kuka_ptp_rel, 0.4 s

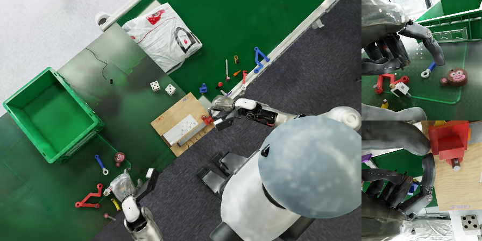R joints -2 -9 23 -88 58 12 -2, 319 -105 48, 5 52 -86, 97 17 16, 2, tips 87 110 101, 39 124 127, 15 103 70, -4 109 76, -20 105 68. L joints 3 33 2 -110 -47 -32 3, 354 358 148, 17 -17 -97, -98 1 -17, 55, tips 98 -97 97, 41 -161 135, 15 -101 70, -3 -112 70, -17 -107 70. Camera 246 168 1236, 14 -12 -98, -68 -73 -1

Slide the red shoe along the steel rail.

R: PTP_REL {A1 -1.61, A2 2.28, A3 1.28, A4 2.16, A5 1.19, A6 -0.43, A7 1.09}
R: GRIP(0.0)
R: SET_thumb({thumb_x -0.7, thumb_y 1.0, thumb_z -0.3})
R: SET_index({index_x -0.1, index_y -1.5, index_z -1.0})
L: GRIP(60.0)
